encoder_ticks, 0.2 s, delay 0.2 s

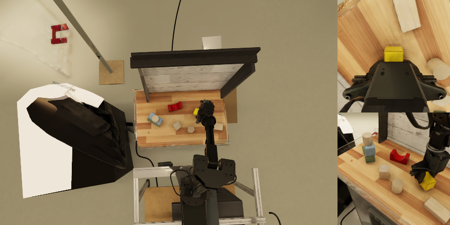R joints -12 17 27 2 45 106, 299 -60 32, 1 0 -100, -87 49 -1, 28. Camera 172 86 910, 16 -1 -99, -5 -100 0
1915,2245,2354,2068,2560,3254,28

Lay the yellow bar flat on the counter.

1911,2259,2362,2073,2547,3257,18
